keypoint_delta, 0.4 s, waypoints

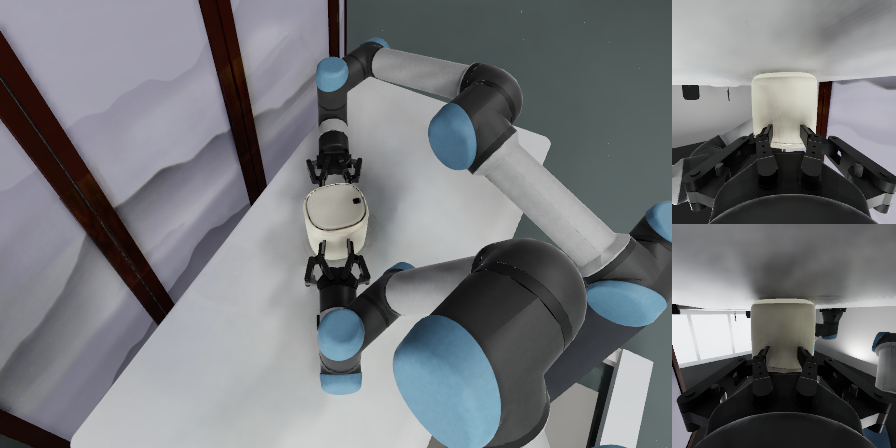R -13 931 731, 3 0 -100, 100 0 3, 44. L -11 925 570, -3 -1 100, -100 -1 -3, 44. Camera 1017, -1 83 56, 100 1 0

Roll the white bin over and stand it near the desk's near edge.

R500497494495500500506500500 L501503506494500501507499501
